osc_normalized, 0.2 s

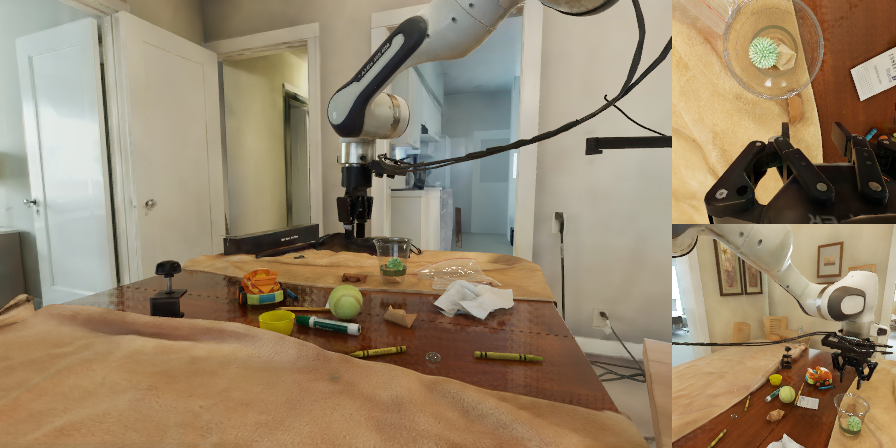R 686 -219 126, 3 2 -100, -9 100 2, 52. Camera 187 530 250, 59 -80 -11, -80 -59 -2

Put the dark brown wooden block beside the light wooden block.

[0.027, 0.014, -0.073, 0.000, -0.006, 0.047, -0.18]
